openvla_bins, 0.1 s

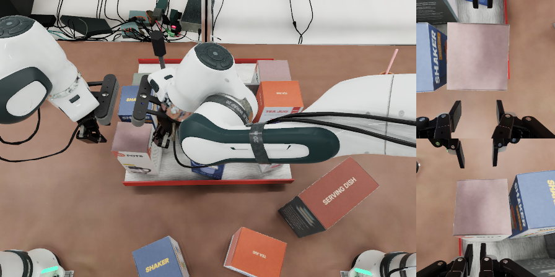R -143 -6 731, -45 39 80, 6 -88 46, 15. L -293 -20 729, 8 47 88, -3 88 -47, 52. Camera 926, 2 -44 -90

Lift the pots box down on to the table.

128 128 128 128 128 128 41 128 128 128 127 128 128 147
